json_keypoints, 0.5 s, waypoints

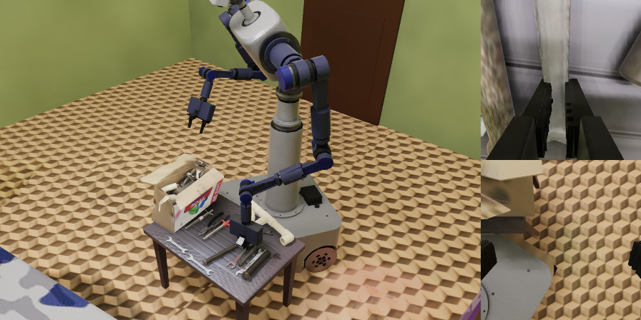R 377 -233 290, 38 24 -89, 53 -85 0, 82. L 285 388 13, -1 0 -100, 64 -77 -1, 8. Base. Head 0 75. Camera 678 1683 1408, -23 -79 -56, -96 27 0
{"right": {"points": [331.4, -261.5, 397.2, 350.4, -189.2, 290.3, 404.1, -275.9, 290.0]}, "left": {"points": [285.5, 387.5, 133.3, 293.5, 377.1, 13.2, 275.9, 398.4, 13.4]}, "base": [0.0, 0.0, 0.000], "head": [0.000, 1.308]}

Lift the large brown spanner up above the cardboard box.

{"right": {"points": [331.1, -260.3, 397.4, 350.8, -189.1, 290.0, 403.5, -276.5, 290.2]}, "left": {"points": [284.6, 387.0, 133.3, 298.8, 369.2, 13.1, 269.0, 405.1, 13.4]}, "head": [0.000, 1.306]}
